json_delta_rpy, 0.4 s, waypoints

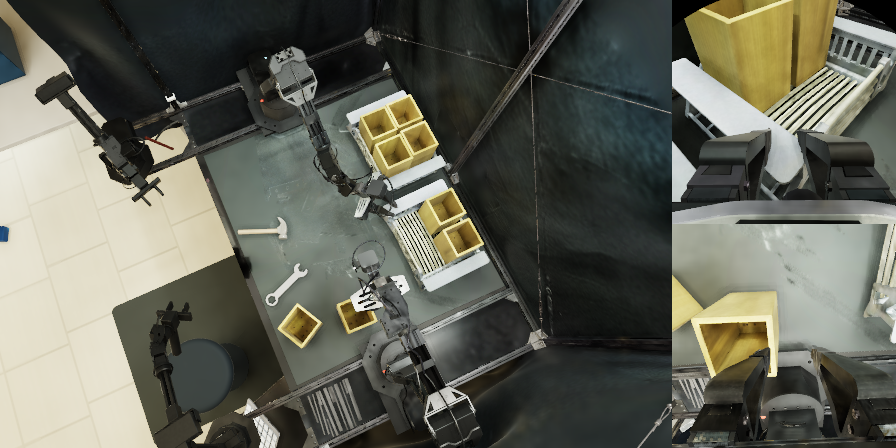R 3 -276 173, 0 4 -100, 100 -4 0, 39. L 175 -49 98, 61 -66 -44, -73 -68 0, 20. Camera -143 -323 1426, 10 22 -97, 91 -41 0

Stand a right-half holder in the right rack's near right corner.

{"right": {"position": {"x": -13.8, "y": -9.9, "z": -4.0}, "rotation": {"roll": -1.3, "pitch": 0.2, "yaw": 0.5}, "grip": 0.74}, "left": {"position": {"x": -1.1, "y": 4.6, "z": -13.9}, "rotation": {"roll": 1.5, "pitch": 1.0, "yaw": 0.0}, "grip": 0.36}}
